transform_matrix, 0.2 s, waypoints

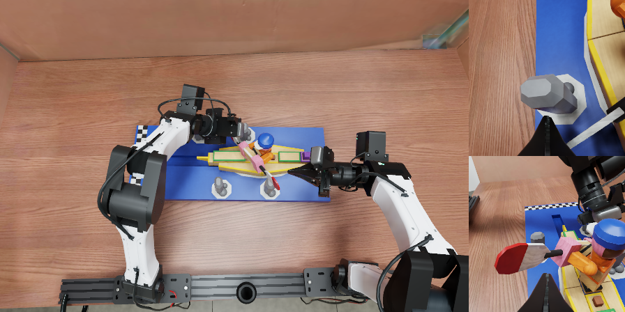R 256 -118 196, 20 94 -28, 98 -21 -1, 0. L 437 18 71, 19 -73 -65, -93 9 -37, 0. Camera 32 32 909, 36 -1 -93, -4 -100 0
right matrix: 0.066 0.978 0.196 0.256 0.277 -0.207 0.938 -0.118 0.959 -0.007 -0.284 0.196; gripper: 0.000
left matrix: -0.326 -0.926 0.191 0.437 -0.676 0.087 -0.732 0.018 0.661 -0.368 -0.654 0.071; gripper: 0.000

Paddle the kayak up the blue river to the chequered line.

right matrix: 0.064 0.977 0.202 0.245 0.280 -0.212 0.936 -0.103 0.958 -0.003 -0.287 0.188
left matrix: -0.322 -0.926 0.197 0.447 -0.678 0.080 -0.730 0.027 0.660 -0.369 -0.654 0.094
